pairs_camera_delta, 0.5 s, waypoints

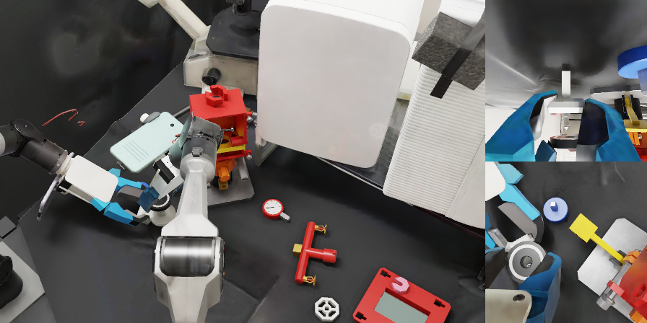R -182 77 1246, -38 34 86, 65 -57 50, 53. L -219 111 1287, 77 51 39, 18 -75 63, 32. Camera 1119, 0 -63 -78

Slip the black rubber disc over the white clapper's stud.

R: position x=+1 y=+9 z=+6 rotation rx=-1.7 ry=+0.2 rz=-0.4 grip=-41 | L: rotation rx=-0.1 ry=+0.0 rz=-0.1 grip=-32
